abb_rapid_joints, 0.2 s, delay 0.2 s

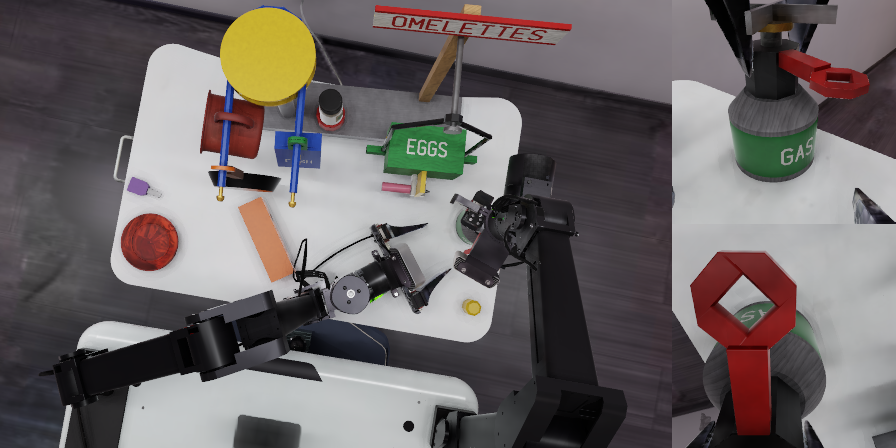R joints 0 108 73 -52 1 -160, 349 -312 96, 3 -1 -100, 35 94 0, 38. L joints -63 154 77 72 -10 1, 292 -231 50, 58 -81 -10, -81 -58 0, 87. Camera 262 -67 999, 5 1 -100, 16 -99 0
T_ROB_R: MoveAbsJ [0.0,107.8,72.9,-52.3,0.9,-160.2], vmax, fine, tool0;
T_ROB_R: g_MoveTo 37.9;
T_ROB_L: MoveAbsJ [-63.3,153.6,77.0,72.1,-9.7,1.3], vmax, fine, tool0;
T_ROB_L: g_MoveTo 87.3;

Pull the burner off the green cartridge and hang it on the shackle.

T_ROB_R: MoveAbsJ [0.3,108.7,74.3,-53.6,1.4,-129.9], vmax, fine, tool0;
T_ROB_R: g_MoveTo 0.0;
T_ROB_L: g_MoveTo 87.6;
